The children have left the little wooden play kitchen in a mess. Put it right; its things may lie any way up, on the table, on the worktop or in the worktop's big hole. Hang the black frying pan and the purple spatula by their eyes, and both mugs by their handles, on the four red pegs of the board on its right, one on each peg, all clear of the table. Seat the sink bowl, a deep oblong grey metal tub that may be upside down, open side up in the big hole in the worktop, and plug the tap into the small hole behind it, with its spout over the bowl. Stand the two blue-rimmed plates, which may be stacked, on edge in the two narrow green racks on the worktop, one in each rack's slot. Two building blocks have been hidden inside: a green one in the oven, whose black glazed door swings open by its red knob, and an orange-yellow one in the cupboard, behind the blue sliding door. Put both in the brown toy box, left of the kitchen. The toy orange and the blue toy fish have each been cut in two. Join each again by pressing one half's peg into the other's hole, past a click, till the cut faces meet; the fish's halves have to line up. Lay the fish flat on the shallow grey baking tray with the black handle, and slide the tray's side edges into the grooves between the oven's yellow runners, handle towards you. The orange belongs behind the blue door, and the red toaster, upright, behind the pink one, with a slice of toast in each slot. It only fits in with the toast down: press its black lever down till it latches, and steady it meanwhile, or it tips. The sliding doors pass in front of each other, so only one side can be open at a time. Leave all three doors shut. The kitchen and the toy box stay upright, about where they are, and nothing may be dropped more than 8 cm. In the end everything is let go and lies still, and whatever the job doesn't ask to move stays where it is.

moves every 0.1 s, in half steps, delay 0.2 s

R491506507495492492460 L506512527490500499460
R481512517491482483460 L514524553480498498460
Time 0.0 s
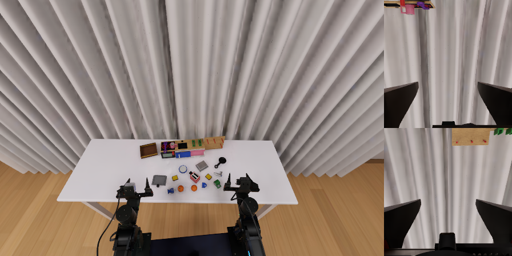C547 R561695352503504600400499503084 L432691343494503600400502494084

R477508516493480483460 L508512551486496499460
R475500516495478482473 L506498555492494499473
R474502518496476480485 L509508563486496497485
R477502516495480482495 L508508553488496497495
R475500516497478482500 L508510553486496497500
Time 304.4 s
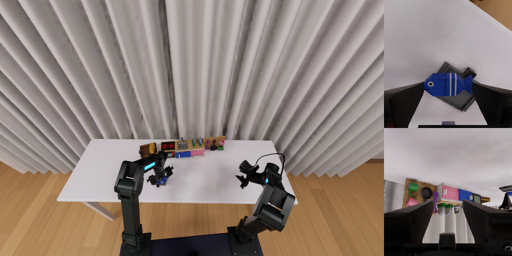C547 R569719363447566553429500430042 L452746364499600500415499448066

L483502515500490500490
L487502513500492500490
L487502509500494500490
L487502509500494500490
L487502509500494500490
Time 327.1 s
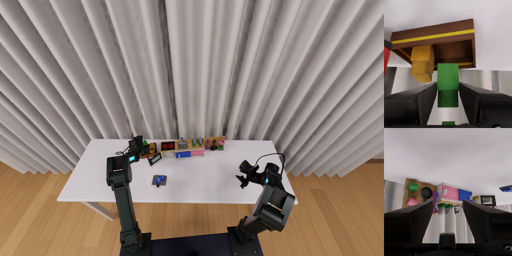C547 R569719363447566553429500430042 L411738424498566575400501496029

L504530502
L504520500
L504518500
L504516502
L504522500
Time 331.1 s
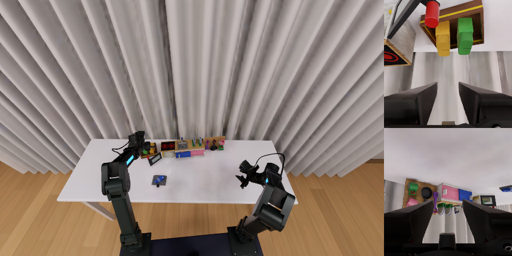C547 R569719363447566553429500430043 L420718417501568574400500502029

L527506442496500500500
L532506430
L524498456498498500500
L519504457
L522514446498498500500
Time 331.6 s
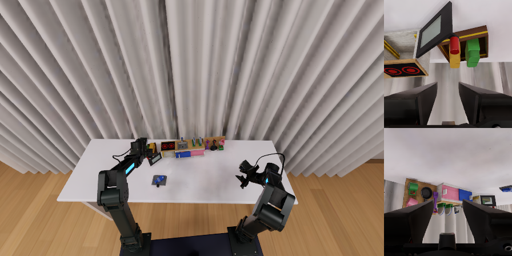C547 R569719363447566553429500430043 L427718402502571570400500503029

L526520432
L519508457498498500500
L515510459
L518520447498498500500
L523528434
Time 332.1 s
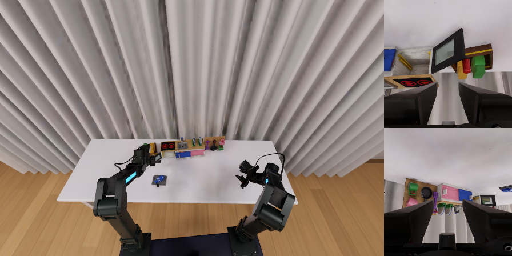C547 R569719363447566553429500430043 L433722390503573569400500504029

L515514459
L513516461500498502500
L516524451
L521534437498498500500
L513520461
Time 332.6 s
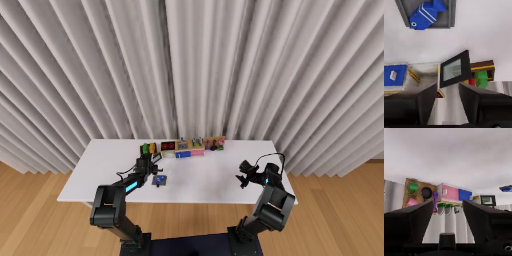C547 R569719363447566553429500430043 L437728377503574567400500504029

L509522465500498500500
L512530455
L515538443
L509524463
L506518474502498500500
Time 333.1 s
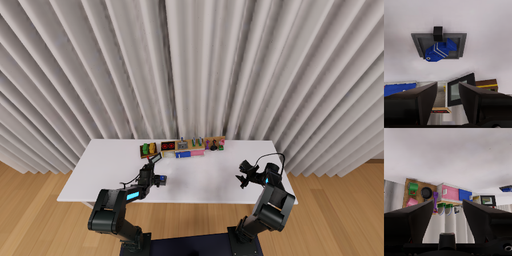C547 R569719363447566553429500430043 L441736364503576565400500505029

L504518476
L504522474
L504518480
L501512486500496500500
L501508488
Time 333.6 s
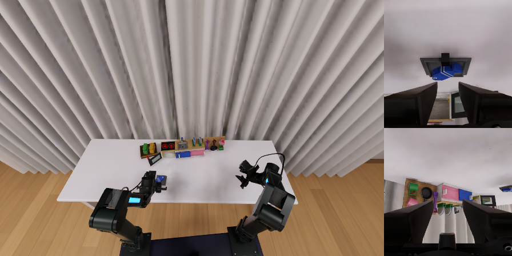C547 R569719363447566553429500430043 L443742357504576564400500506029

L499508488
L499508488
L499506490
L501506490
L499504492
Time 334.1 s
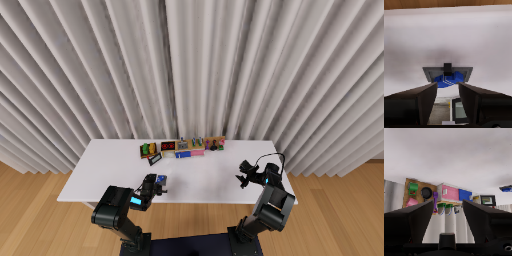C547 R569719363447566553429500430043 L444745354504577564400500505029

L498500496
hold
hold
hold
hold
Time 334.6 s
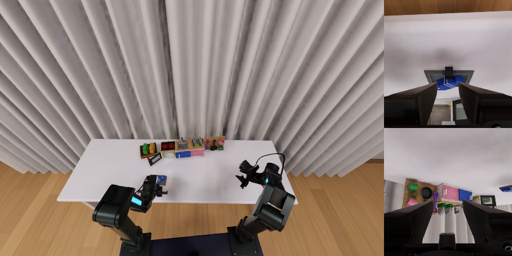C547 R569719363447566553429500430043 L444746353504577564400500505029

hold
hold
hold
hold
L499514510
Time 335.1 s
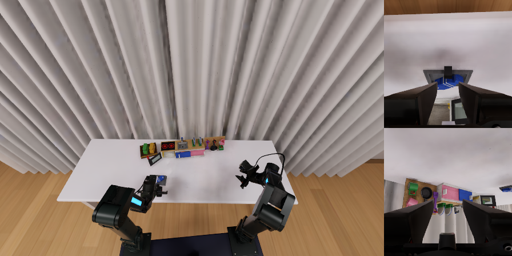C547 R569719363447566553429500430043 L444746353503576565400500504029

L500528522
L502532530
L503528536
L502518526
L501510516
L502504506502502500491
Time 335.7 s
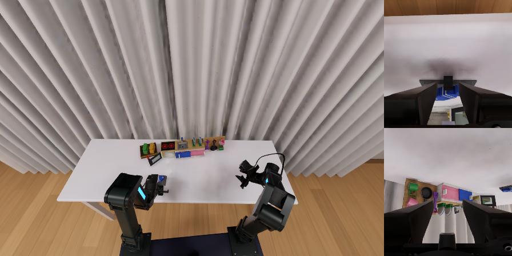C547 R569719363447566553429500430043 L444753357502577564400500503029

L502502504500504500491
L502500502500504500475
L502500500500502500479
L502502498500502500487
L502502498500502500487
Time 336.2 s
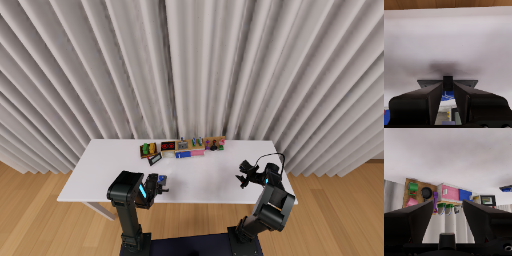C547 R569719363447566553429500430043 L444754359502576565400500504013

L502484498498502500487
L500466498
L500456500
L500458498
L500476498
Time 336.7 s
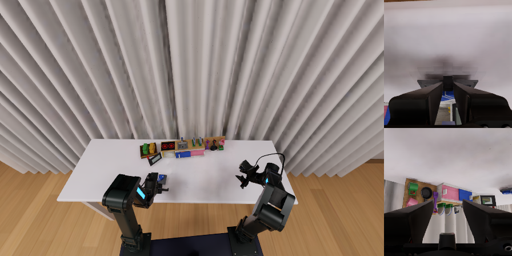C547 R569719363447566553429500430043 L444750359503576565400500505013

L500492498
hold
hold
L500498504
L500498504
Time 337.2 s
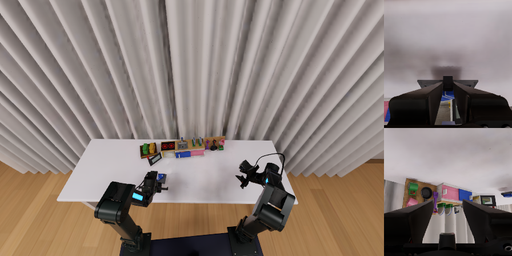C547 R569719363447566553429500430043 L444745358503577563400500505013

L502496504
L500496504
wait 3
L514498525502496494490
L528498550501492488490
L535496565501488482490
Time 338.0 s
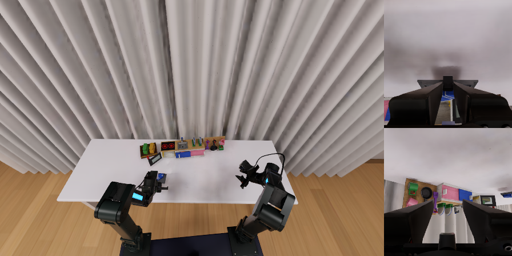C547 R569719363447566553429500430043 L445745359503577564400500505013

L535496563499488482490
L537500559497488482490
L538500557498488480490
L524502532497492488490
L518504530497492490490
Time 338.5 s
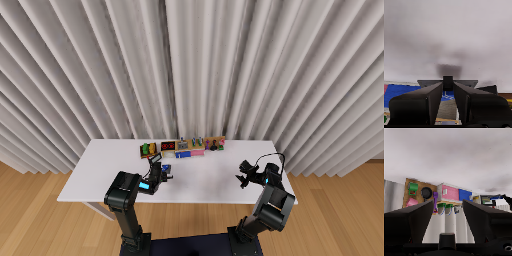C547 R569719363447566553429500430043 L452744373507575566401511498013

L515504533497492490490
L517502539499492488490
L510504521499494492490
L507504517498496494490
L505504518498496494490
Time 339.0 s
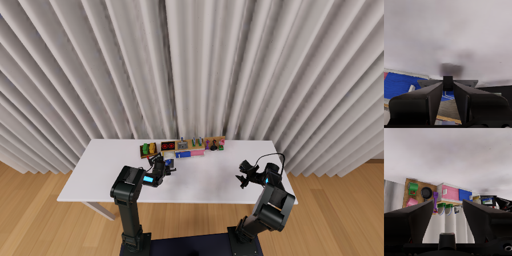C547 R569719363447566553429500430043 L457743384510574566402520492013

L506502521498496494490
L505504514496496494490
L503506512496498496490
L501506512498498496490
L501506512498496496490
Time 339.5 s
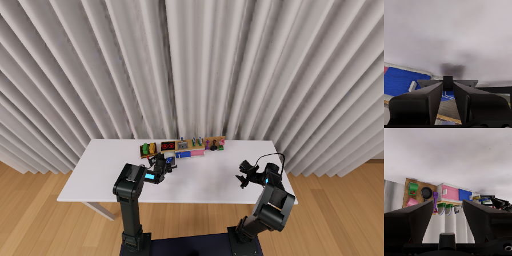C547 R569719363447566553429500430043 L459743388512574566403524490013

L501504512498496496490
L501502508
hold
L498506498
L498506498
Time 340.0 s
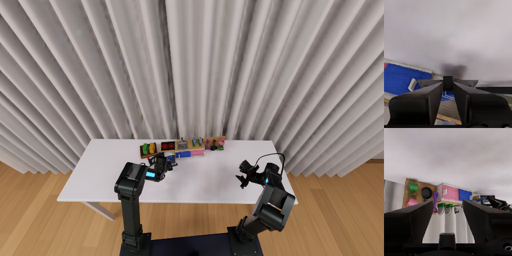C547 R569719363447566553429500430043 L459743391512574567404526489013

L498504498
hold
hold
hold
hold
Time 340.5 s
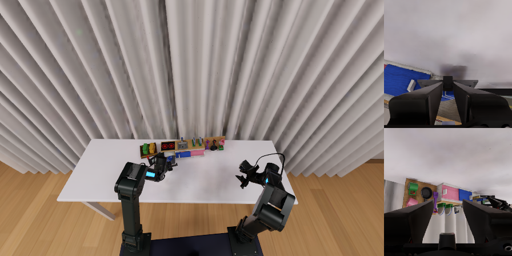C547 R569719363447566553429500430043 L459744391512574566404526488013

L499500512
L498502522
L496502526
L496502524500502502490
L499506516499502514490
L502512506496502524490
L500516500496500528490
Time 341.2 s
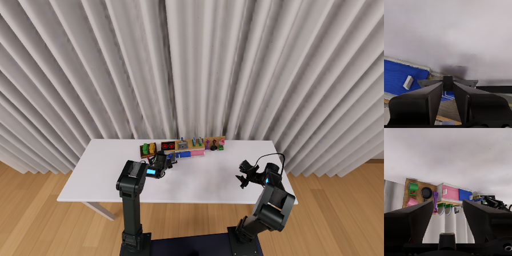C547 R569719363447566553429500430043 L458744396512574566404526488013

L500514498496500528490
L496512500498500526490
L496512500498500526490
L496510502498500522490
L496508506499500516490
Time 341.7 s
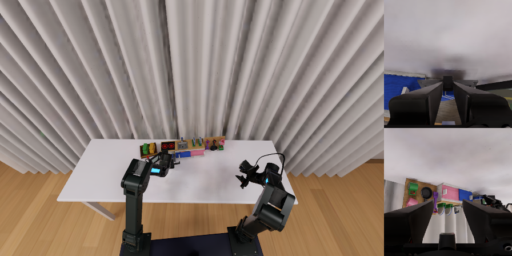C547 R569719363447566553429500430043 L459747397500577564401510488013

L495504514499500510490
L497502518
L496500520
L496500524
L496500528
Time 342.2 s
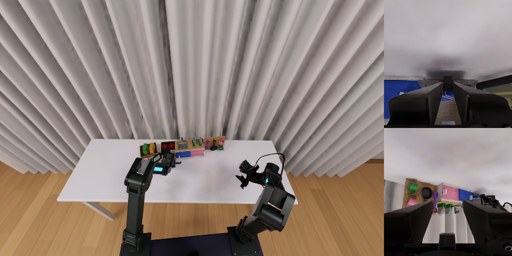C547 R569719363447566553429500430043 L459748399492576564401500488014

L496500530
L495502532
L495502532
L496502530
L496502524
